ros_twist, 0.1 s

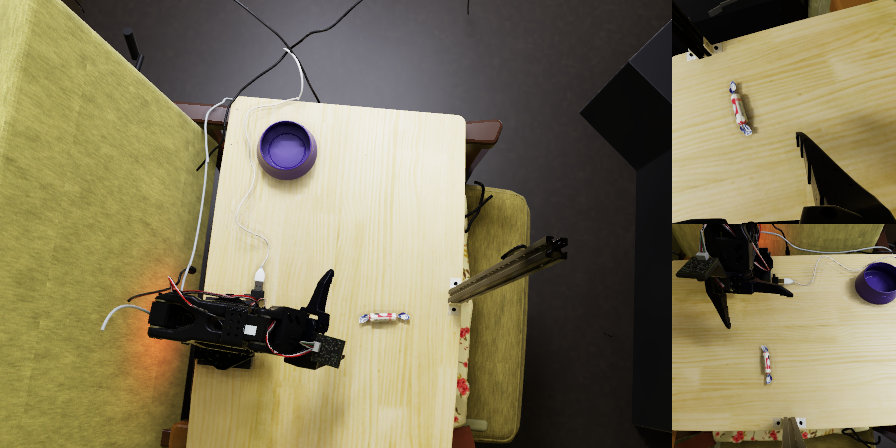R -3 -152 63, -7 -67 -74, -98 17 -6, 114. Camera -33 -149 1069, 19 2 -98, 9 -100 0

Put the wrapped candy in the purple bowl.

twist: {linear: {x: 0.029, y: -0.023, z: 0.002}, angular: {x: 0.43, y: -0.03, z: -0.01}}
gripper: {position: 0.103}
